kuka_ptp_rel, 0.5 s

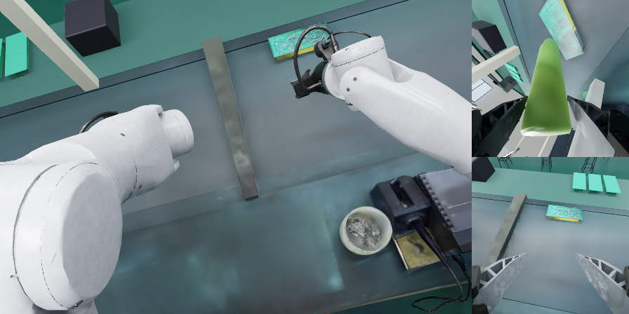R joints -38 -41 35 -94 105 51 -49, 564 -208 182, 58 7 -81, 14 -99 1, 82. L joints -41 -102 85 -96 -102 45 -2, 505 277 226, 40 66 -64, -84 -1 -54, 65. Camera 141 -47 857, 39 8 -92, -21 -96 -17

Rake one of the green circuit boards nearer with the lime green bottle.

L: PTP_REL {A1 -3.46, A2 -0.34, A3 -0.78, A4 -2.08, A5 -7.87, A6 0.79, A7 6.90}
L: GRIP(27.9)
